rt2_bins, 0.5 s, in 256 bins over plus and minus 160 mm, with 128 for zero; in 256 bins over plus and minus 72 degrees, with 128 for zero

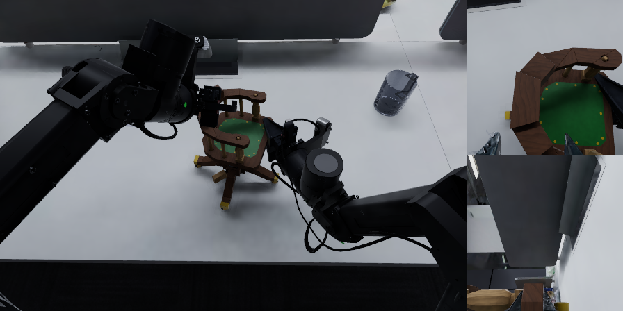R 434 -55 156, 90 44 -5, -4 -4 -100, 12. L 389 72 272, 61 -25 -75, -26 -96 11, 42. Camera 4 4 707, 54 2 -84, -1 -100 -3

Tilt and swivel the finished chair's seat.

0 130 132 134 111 134 128 255 128 128 128 128 128 128 131
